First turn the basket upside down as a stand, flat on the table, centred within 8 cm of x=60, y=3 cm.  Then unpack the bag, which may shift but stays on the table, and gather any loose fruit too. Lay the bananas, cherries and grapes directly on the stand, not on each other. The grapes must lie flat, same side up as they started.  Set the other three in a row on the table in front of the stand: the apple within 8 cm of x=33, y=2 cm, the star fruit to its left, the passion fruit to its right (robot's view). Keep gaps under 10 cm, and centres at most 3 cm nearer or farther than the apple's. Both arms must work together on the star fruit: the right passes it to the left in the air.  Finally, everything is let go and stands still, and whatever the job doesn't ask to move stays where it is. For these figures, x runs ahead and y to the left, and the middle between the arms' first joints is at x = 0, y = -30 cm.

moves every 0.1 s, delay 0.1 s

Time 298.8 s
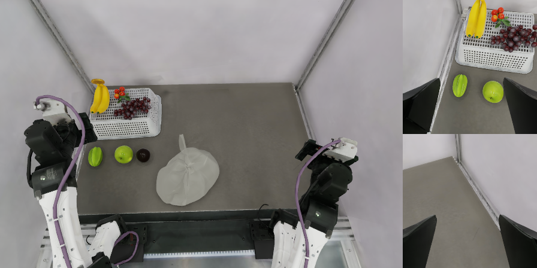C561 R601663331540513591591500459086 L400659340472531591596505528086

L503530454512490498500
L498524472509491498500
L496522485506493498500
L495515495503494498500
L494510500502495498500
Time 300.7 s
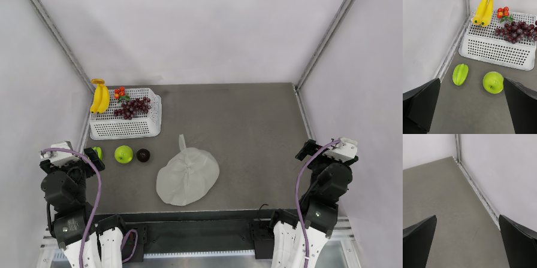C561 R601663331540513591591500459086 L402666326465519592593501536086

L496505502
L497505502
L496505502
L496505502
L497505502
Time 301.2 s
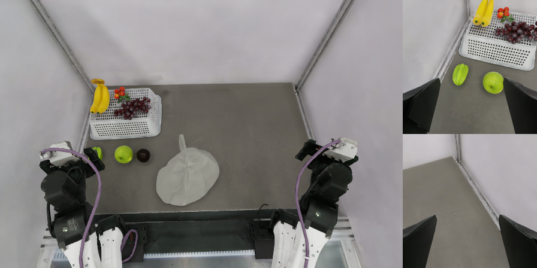C561 R601663331540513591591500459086 L402666326465519592593501536086

L496505502
L496505502
L497505502
L496505502
L496505502
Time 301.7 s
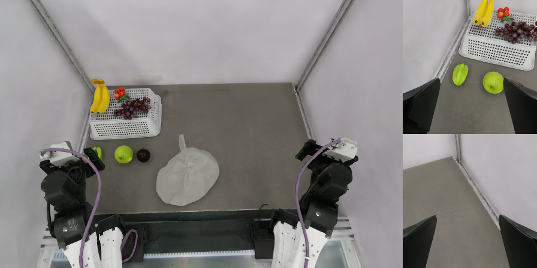C561 R601663331540513591591500459086 L402666326465519592593501536086

L496505502
L496505502
L496505502
L496505502
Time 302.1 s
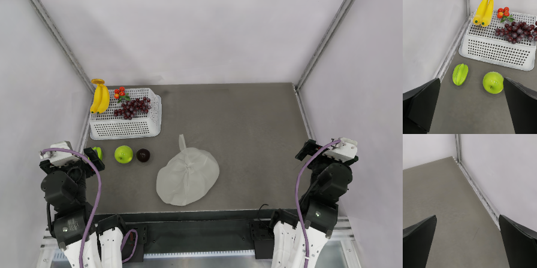C561 R601663331540513591591500459086 L402666326465519592593501536086

L496505502
L496505502
L496505502
L496505502
L496505502
done
